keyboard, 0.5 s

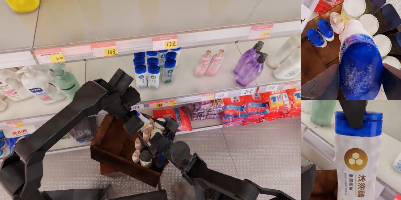R -10 656 209, -67 20 71, 65 -29 70, 79. L -71 629 250, 34 93 10, 59 -13 -80, 30. Camera 781, 1 89 45, 100 -1 0

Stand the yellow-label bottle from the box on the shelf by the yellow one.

R> a14 f7 w15 k1 x4 L> x12
